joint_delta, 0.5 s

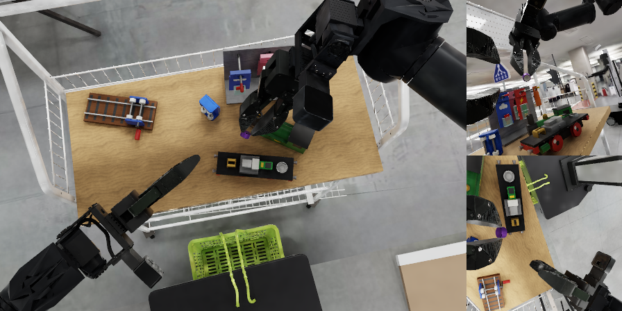R joints -72 -49 72 -85 -10 -36 78, 422 -111 219, -21 51 -83, 42 82 39, 17. L joints -20 57 -56 -111 -63 -7 24, 394 -1 207, 44 -89 7, 27 6 -96, 40. Camera 205 -27 979, 23 -6 -97, -24 -97 0

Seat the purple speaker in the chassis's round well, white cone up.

R523565479588435464530483 L484491494501414519506495
